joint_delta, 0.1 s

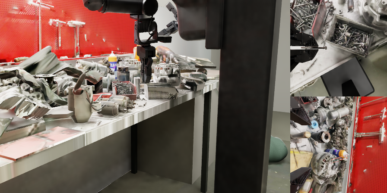R joints 21 -8 -30 -153 11 68 52, 378 -349 279, 80 17 -58, 23 -97 3, 103. L joints -72 19 -105 -133 45 84 -5, 220 -12 102, 8 -14 -99, -88 45 -14, 7. Camera -520 1147 289, 53 -83 -19, -84 -54 0

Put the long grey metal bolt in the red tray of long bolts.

L582554607504531531556493
